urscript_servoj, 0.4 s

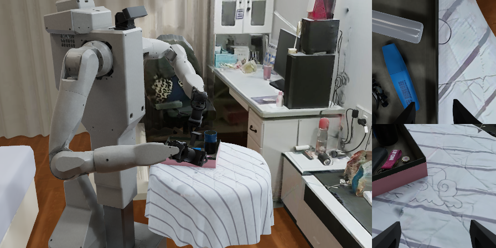R joints -1 -34 21 110 -9 -26 52, 474 -63 125, 24 83 -50, 96 -29 -2, 63. L joints 38 78 -72 -124 -29 -32 71, 313 306 90, -18 -3 -98, -17 99 0, 34. Camera 964 -1594 876, -32 88 -34, 94 34 0
servoj([-0.0093, -0.5876, 0.3668, 1.9119, -0.1501, -0.4571, 0.9077]) # right
rq_move(75) # right
servoj([0.6580, 1.3602, -1.2568, -2.1623, -0.5142, -0.5631, 1.2478]) # left
rq_move(160) # left

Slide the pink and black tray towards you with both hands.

servoj([-0.2290, -0.5764, 0.5235, 1.7748, -0.1110, -0.3773, 1.1163]) # right
rq_move(89) # right
servoj([0.6596, 1.3632, -1.2554, -2.1658, -0.5100, -0.5600, 1.2502]) # left
rq_move(161) # left
